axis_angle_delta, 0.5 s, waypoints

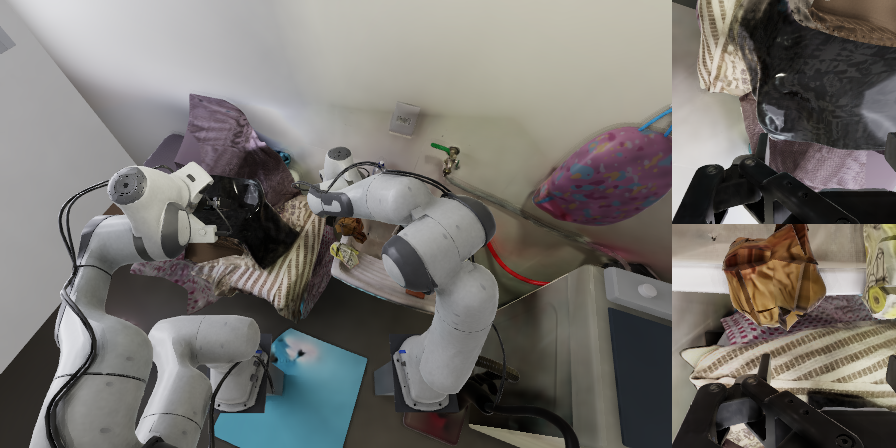R 486 -15 117, -1 0 -100, -93 36 1, 88. L 349 352 381, 46 -2 -89, 0 100 -2, 87. Camera -134 11 1106, 51 -2 -86, 0 -100 3

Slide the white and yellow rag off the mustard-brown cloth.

right position: -11.0 -2.5 -0.6; rotation: 0.26 -0.40 -0.88 2.6; gripper: 8.7
left gripper: 8.7
